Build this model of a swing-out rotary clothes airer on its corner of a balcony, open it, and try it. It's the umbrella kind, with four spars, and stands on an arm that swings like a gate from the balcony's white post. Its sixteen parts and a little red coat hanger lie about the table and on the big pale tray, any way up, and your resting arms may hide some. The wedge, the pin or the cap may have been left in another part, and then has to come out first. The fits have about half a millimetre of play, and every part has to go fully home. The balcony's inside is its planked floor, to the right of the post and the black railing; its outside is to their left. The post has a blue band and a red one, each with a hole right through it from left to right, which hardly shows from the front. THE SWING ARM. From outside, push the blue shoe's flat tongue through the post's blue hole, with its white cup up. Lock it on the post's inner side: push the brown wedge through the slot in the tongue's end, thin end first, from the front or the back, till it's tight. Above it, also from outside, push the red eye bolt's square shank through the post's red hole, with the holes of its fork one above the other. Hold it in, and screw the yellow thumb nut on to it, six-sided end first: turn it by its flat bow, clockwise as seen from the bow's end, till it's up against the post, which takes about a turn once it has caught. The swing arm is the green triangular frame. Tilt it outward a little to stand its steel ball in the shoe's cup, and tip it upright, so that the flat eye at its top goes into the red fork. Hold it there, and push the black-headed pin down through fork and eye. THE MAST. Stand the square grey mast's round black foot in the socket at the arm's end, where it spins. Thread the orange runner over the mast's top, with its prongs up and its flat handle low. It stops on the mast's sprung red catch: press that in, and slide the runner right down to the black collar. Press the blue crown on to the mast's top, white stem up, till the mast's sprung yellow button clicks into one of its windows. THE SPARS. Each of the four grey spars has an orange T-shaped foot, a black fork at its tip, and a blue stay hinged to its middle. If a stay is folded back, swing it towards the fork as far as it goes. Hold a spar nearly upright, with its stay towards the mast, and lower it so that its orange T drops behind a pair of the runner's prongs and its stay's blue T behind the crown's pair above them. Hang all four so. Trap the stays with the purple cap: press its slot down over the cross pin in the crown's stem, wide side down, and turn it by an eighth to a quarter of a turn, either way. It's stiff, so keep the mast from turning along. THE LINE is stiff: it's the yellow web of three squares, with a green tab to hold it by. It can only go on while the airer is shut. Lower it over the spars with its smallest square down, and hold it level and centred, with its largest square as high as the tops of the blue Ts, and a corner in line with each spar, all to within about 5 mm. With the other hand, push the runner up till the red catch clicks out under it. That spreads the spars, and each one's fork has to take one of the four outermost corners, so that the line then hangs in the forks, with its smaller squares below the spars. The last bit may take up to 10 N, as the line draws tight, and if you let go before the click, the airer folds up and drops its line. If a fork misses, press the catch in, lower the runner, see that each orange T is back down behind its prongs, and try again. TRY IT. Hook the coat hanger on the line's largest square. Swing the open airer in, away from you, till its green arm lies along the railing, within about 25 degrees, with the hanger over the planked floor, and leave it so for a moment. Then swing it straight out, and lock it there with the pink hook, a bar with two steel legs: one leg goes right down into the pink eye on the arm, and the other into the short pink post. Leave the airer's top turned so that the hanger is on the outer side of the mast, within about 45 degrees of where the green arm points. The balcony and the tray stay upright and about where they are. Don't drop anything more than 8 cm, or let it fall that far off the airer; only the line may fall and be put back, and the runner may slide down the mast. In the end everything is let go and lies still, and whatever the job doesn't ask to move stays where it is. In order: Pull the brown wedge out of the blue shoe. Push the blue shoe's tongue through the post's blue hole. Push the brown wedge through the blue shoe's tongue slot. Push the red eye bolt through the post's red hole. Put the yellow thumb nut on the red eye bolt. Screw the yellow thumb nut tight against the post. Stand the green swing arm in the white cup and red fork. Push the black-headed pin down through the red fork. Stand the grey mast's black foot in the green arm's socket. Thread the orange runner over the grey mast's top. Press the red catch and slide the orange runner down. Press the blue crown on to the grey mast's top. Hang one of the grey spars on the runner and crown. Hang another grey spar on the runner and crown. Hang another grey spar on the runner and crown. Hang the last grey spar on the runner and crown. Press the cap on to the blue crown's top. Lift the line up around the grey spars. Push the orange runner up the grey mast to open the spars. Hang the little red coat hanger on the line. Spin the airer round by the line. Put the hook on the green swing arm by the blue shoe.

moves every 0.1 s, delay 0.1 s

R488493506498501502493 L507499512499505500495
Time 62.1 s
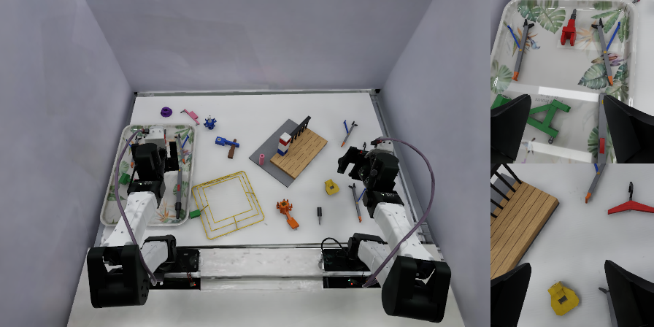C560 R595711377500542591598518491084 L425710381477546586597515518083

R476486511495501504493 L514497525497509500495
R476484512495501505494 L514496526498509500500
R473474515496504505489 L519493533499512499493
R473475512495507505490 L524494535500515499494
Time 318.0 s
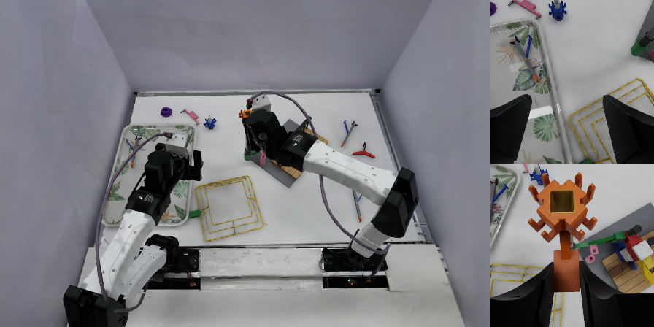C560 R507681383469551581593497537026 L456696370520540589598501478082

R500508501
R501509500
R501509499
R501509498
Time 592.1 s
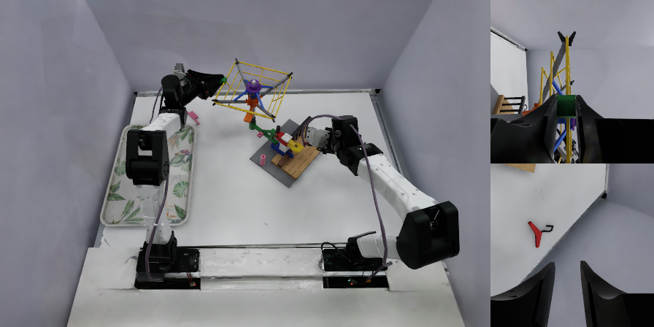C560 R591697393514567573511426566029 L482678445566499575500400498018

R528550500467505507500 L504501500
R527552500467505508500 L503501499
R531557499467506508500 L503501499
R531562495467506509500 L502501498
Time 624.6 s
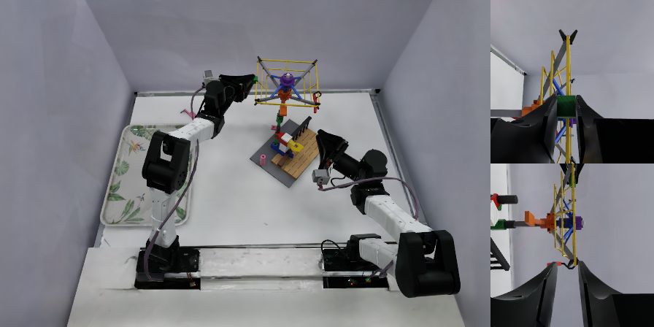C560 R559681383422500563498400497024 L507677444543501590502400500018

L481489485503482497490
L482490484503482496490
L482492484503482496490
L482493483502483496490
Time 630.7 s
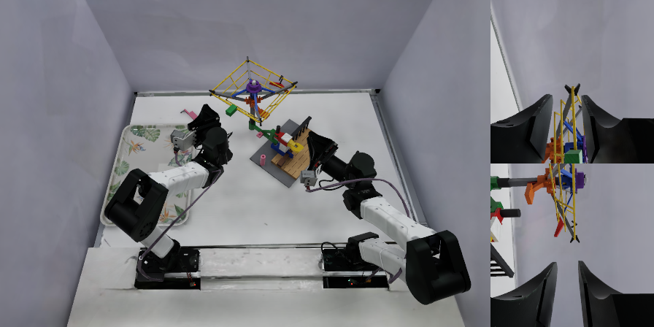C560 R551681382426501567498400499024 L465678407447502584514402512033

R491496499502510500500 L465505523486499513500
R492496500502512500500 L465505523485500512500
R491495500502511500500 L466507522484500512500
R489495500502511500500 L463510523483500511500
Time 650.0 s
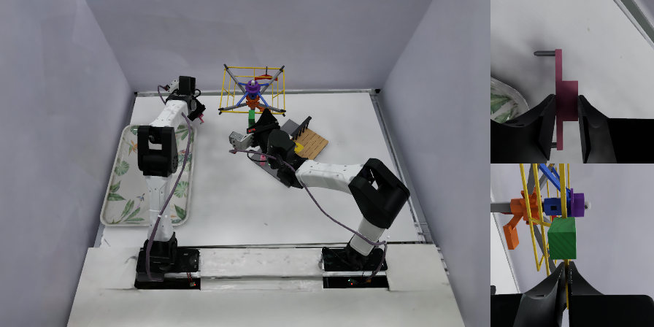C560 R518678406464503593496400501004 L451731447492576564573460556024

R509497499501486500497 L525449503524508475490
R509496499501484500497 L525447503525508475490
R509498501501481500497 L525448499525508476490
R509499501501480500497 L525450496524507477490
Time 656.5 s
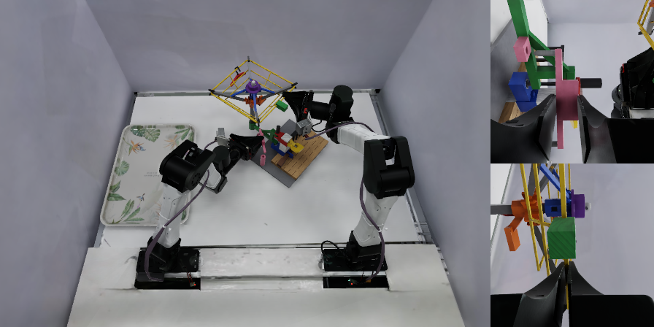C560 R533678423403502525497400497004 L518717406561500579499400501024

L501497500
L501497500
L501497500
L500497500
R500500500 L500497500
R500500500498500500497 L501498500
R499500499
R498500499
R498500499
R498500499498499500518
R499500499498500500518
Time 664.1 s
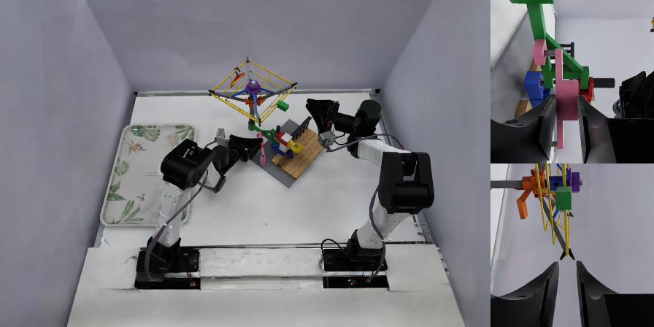C560 R553678413406501533498400497021 L518722406564503577502400503024

L499493502504499498490
L500492502504499498490
L500492502503499498490
L500492502503499498490
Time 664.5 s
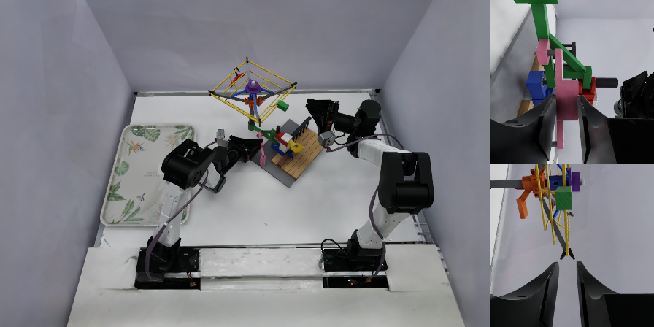C560 R553678413406501533498400497021 L518722406564503577502400502024

L500493502503499498490
L499493502
L499495501
L500496501
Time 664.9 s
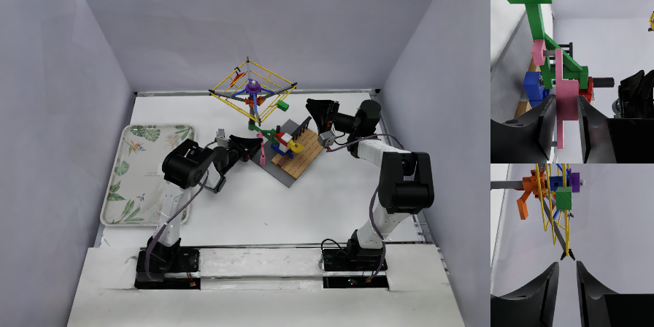C560 R553678413406501533498400497021 L518721406564501577501400500024

L500498501
hold
hold
hold
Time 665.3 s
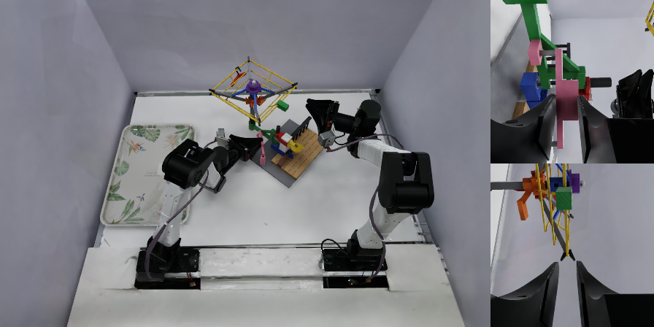C560 R553678413406501533498400497021 L518720406564500577500400499024

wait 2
L501501499
L502503498499499500490
L502504498
L500505499
L499507500
L499508500
L499508500
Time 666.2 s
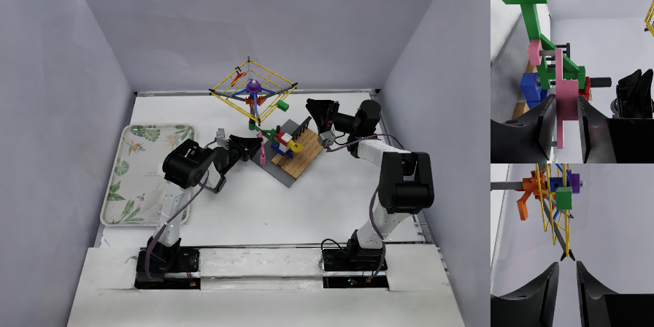C560 R553678413406501533498400497021 L518720406564499577500400499024

L499507500
L500506500
L500506500
L500506500
L499506501
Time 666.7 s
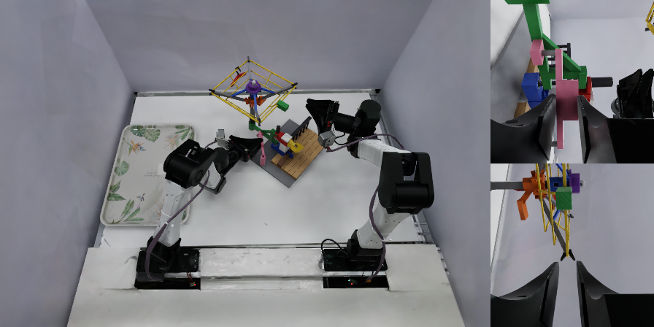C560 R553678413406501533498400497021 L518721406564499577500400499024

L499505500
L499504500
L500503500
L499504500
L499504500
L499503500
L500503500
L500503500
L500503500
L499503500
L499503500
L500504500
L500504500
L500506500
L500509500
L500511500
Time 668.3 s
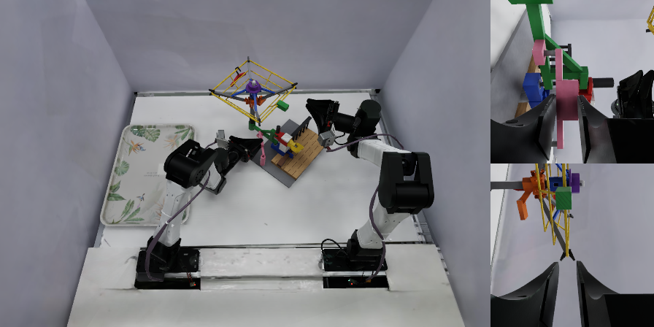C560 R553678413406501533498400497021 L518721406563499578499400499024

L500513500
L500513500
L500512501498500502490
L501511501498500503490
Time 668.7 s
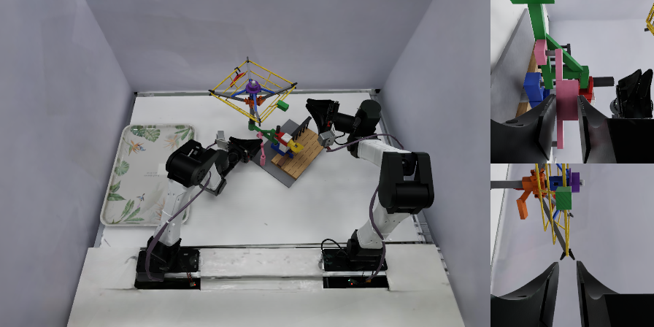C560 R553678413406501533498400497021 L517722406563497578497400498024

L501511501498500503490
L501511501498500503490
L501510501498500503490
L501510501498500503490
L501507501
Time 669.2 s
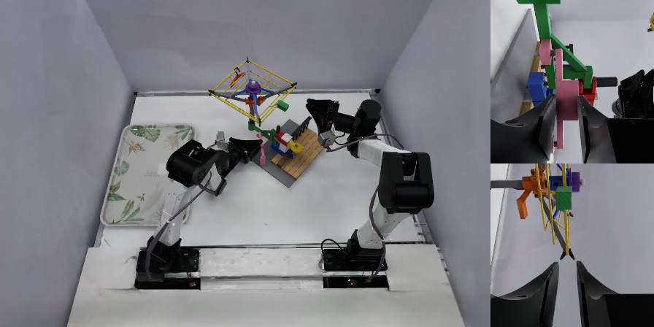C560 R553678413406501533498400497021 L517724406562499578498400500024

L501502501
L501502501
L501502501
L501502501
hold
hold
L501502501
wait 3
L500502501500501501516
L500502501500500501516
L501502501500501501515
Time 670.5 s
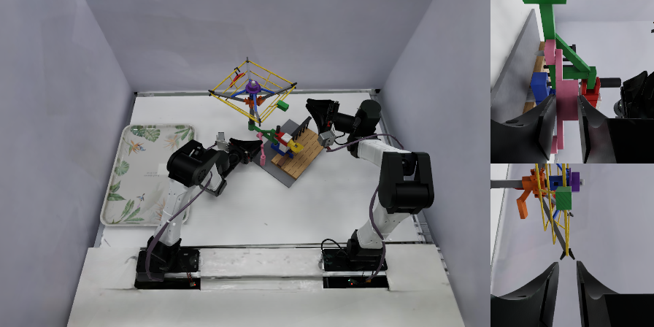C560 R553678413406501533498400497021 L518725406562500578500400500030

L501496498
L501495498
L501495497
L502495496
L498493493501508498500
L495492489501515497500
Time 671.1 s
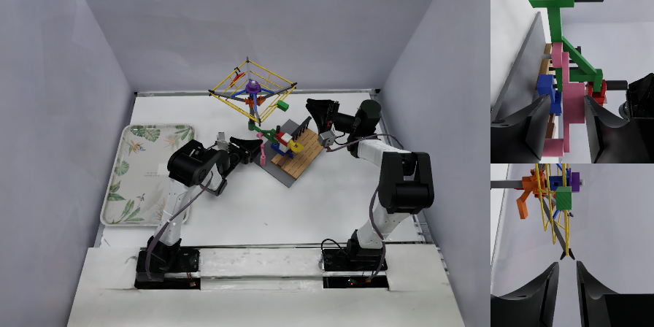C560 R553678413406501533498400497021 L518726407562501579501400501039

L493492484501522497500
L492492481501525497500
L496491477501528498500
L499490475502530498500
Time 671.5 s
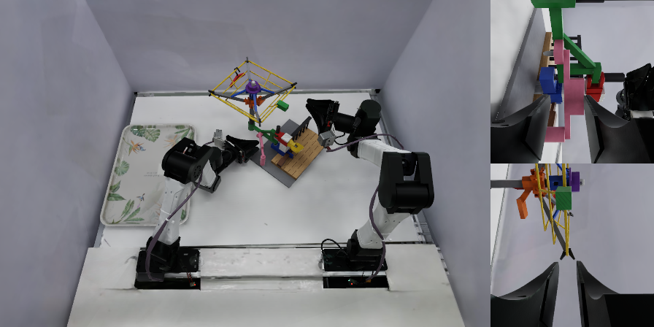C560 R553678413406501533498400497021 L514726405572502569501400501039

L496481469502530497500
L490473464503529497500
L488474464502525498500
L490472468503520498500
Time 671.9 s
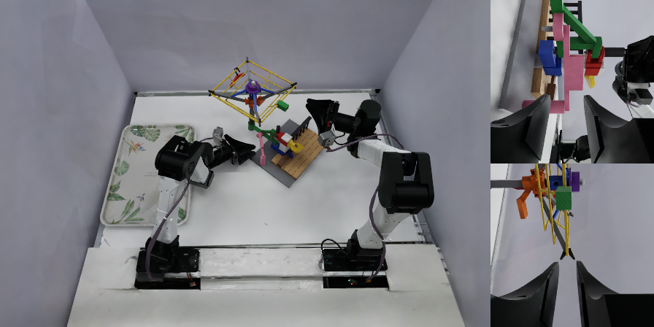C560 R553678413406501533498400497021 L511726399587502550501400502039

L494472474503516497500
L496476478503512497500
L495480481502510498500
L494480484502508498500
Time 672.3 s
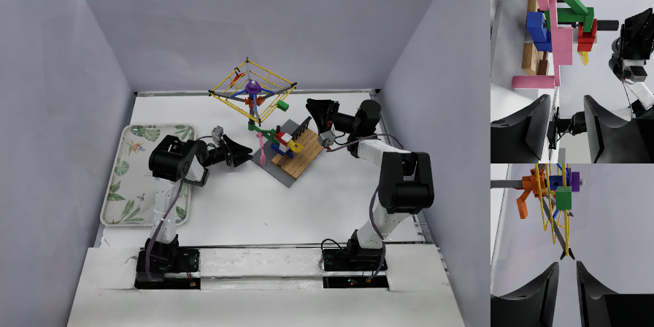C560 R553678413406501533498400497021 L509723393593501538500400502039

L493478486503507498500
L494478487503507498500
L495481489502506498500
L497483491502504498500
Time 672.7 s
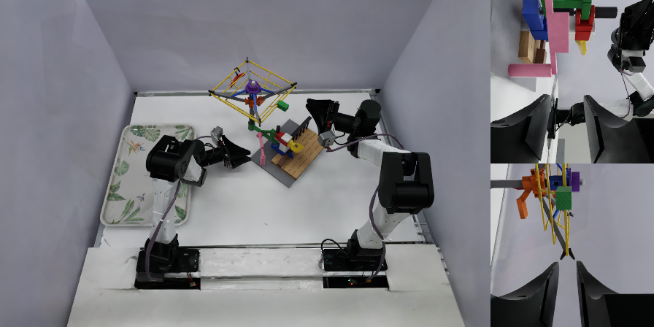C560 R553678413406501533498400497021 L507722390594501533500400502039

L498484493502503498500
L499484494502502498500
L499483495503502498500
L499484495503502498500
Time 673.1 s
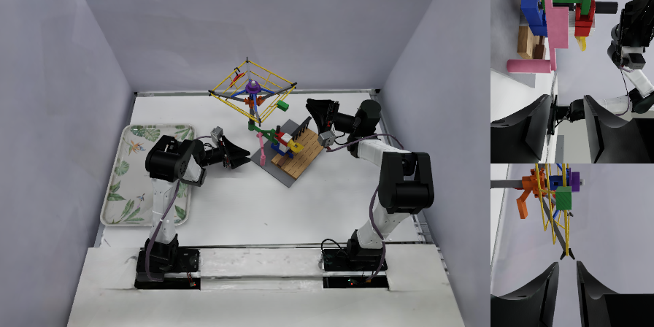C560 R553678413406501533498400497021 L507721389595501531500400503039

L499485496503501498500
L499489498
L499495499
L499498500
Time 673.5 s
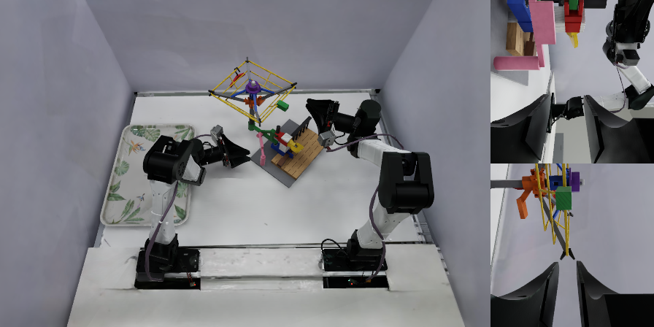C560 R553678413406501533498400497021 L507718388595499530499400502039

hold
hold
hold
hold
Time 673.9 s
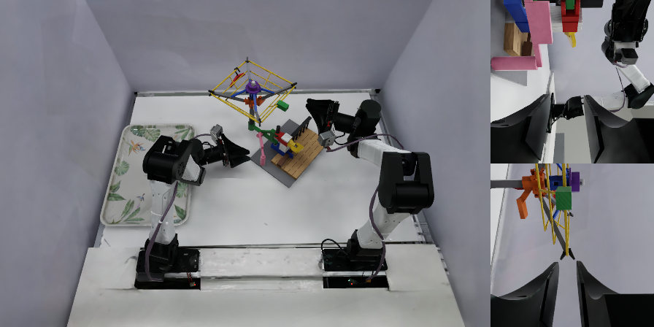C560 R553678413406501533498400497021 L507717388595498530498400501039

hold
hold
hold
hold
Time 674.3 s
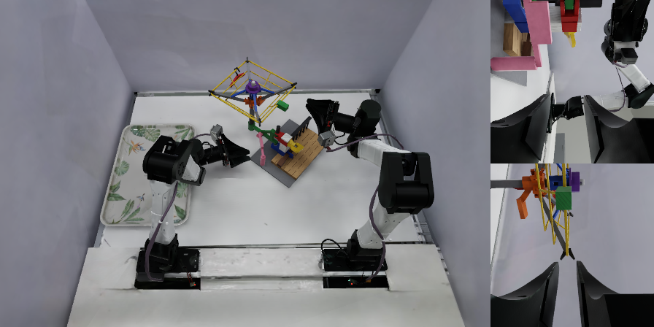C560 R553678413406501533498400497021 L507717388595498530498400500039

hold
hold
hold
hold
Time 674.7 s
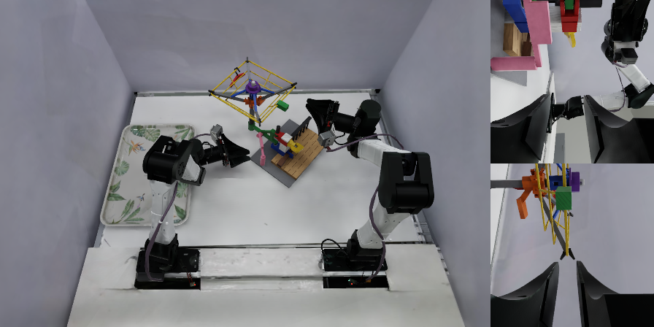C560 R553678413406501533498400497021 L507717388595498530498400500039

hold
hold
hold
hold
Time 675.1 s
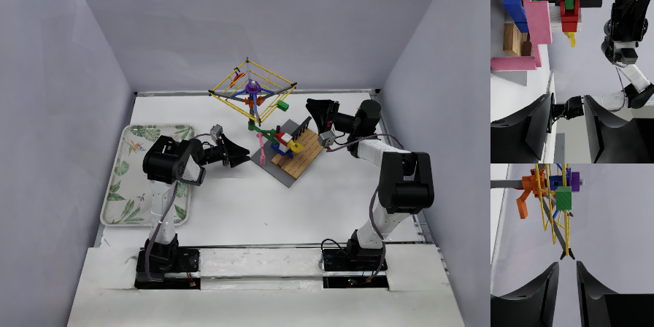C560 R553678413406501533498400497021 L507717388595498530498400500039

done
